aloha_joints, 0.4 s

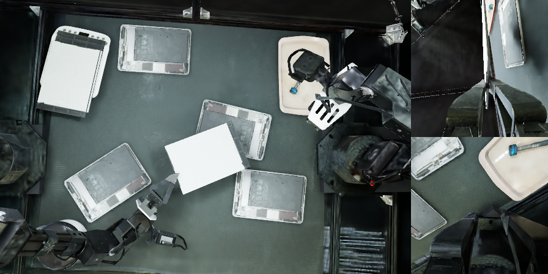R joints -41 -29 42 1 76 0, 125 -319 164, 0 -1 -100, 76 -65 0, 26. L joints -34 33 29 97 78 -61, -42 21 97, 69 -72 -11, -6 9 -99, 3. Camera 6 -12 840, 7 -6 -100, 0 -100 6
[-0.596, 0.584, 0.500, 1.693, 1.360, -1.057, 0.06, -0.724, -0.500, 0.732, 0.016, 1.325, -0.008, 0.43]

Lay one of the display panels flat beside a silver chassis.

[-0.540, 0.619, 0.395, 1.883, 1.252, -1.032, 0.00, -0.724, -0.500, 0.732, 0.016, 1.325, -0.008, 0.44]
